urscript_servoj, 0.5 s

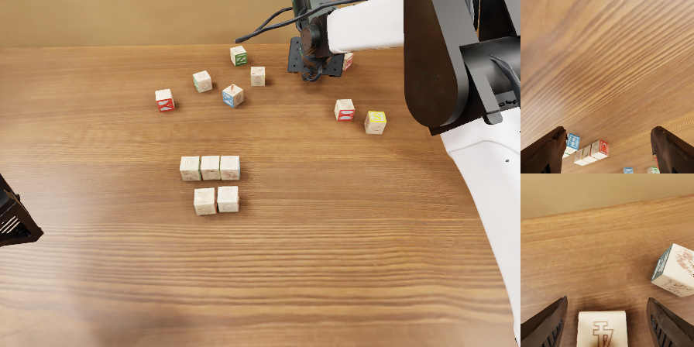R joints 16 151 119 -13 21 19, 647 -126 24, 73 -17 -66, -21 -98 1, 62. L joints 21 74 49 -61 13 -115, 214 292 110, 16 -19 -97, 70 71 -2, 62. Camera 10 9 442, 62 -1 -79, -2 -100 -1
servoj([0.2874, 2.6414, 2.0804, -0.2222, 0.3711, 0.3257]) # right
rq_move(83) # right
servoj([0.3659, 1.2968, 0.8576, -1.0573, 0.2233, -2.0062]) # left
rq_move(82) # left

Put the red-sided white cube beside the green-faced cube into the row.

servoj([0.2891, 2.6370, 2.0641, -0.2041, 0.3708, 0.3153]) # right
rq_move(194) # right
rq_move(81) # left
